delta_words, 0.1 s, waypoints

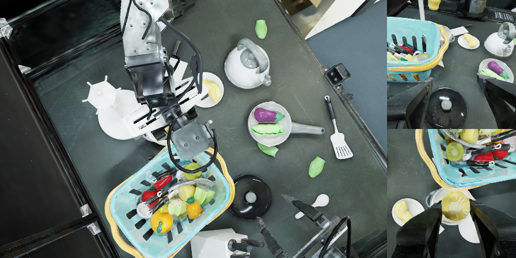R -35 562 95, 13 95 -28, -85 -4 -53, 32. L 162 586 -63, -60 34 72, 73 -12 67, 59. Camera 759, 0 99 17, 100 0 0

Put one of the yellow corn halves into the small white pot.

R left 17 down 45 away 38 tipnear 1 cw 10 tipleft 4 close 32 L right 0 tipaway 0
